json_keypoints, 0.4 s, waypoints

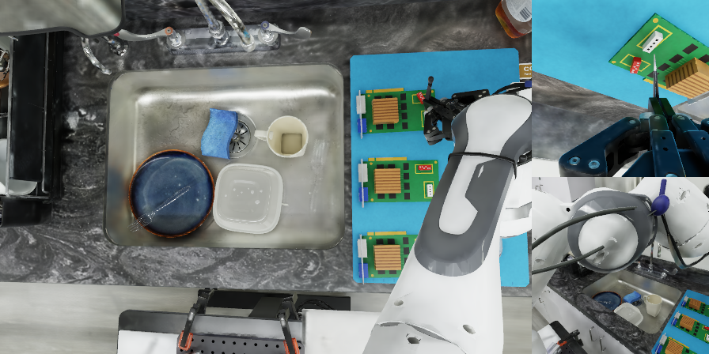R 644 -383 82, 52 38 -77, -59 81 0, 4. Camera 444 -185 865, 8 13 -99, 2 -99 -13
{"arm": {"points": [582.1, -429.1, 174.0, 651.4, -393.2, 82.1, 637.0, -373.6, 82.1]}}

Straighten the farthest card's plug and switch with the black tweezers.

{"arm": {"points": [569.3, -442.7, 179.3, 637.2, -404.8, 87.4, 625.4, -388.6, 87.5]}}
